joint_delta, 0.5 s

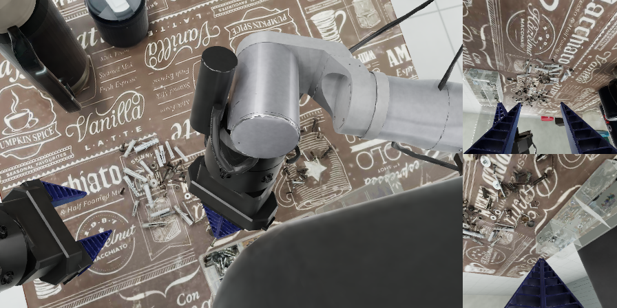R joints -48 -23 54 -98 -70 88 30, 193 37 87, -33 25 -91, -75 -65 9, 2. L joints 2 74 -16 -131 76 54 -57, 254 191 137, 15 -44 -88, 94 34 0, 59. Camera 142 35 896, 18 -5 -98, -27 -96 0

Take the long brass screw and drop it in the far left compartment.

R508516528507506502486498 L500500500502500500501501
